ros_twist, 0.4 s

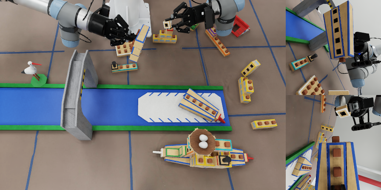R 332 19 225, 36 92 -15, -24 25 94, 14. L 214 184 182, 12 -96 -26, -45 -28 85, 31. Camera 845 -9 791, -42 7 -91, 8 100 5

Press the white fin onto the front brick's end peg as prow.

right_twist: {linear: {x: -0.006, y: -0.009, z: 0.017}, angular: {x: 0.44, y: 0.18, z: -0.26}}
right_gripper: {position: 0.000}
left_twist: {linear: {x: 0.050, y: -0.116, z: 0.069}, angular: {x: -0.47, y: 0.60, z: 0.28}}
left_gripper: {position: 0.000}
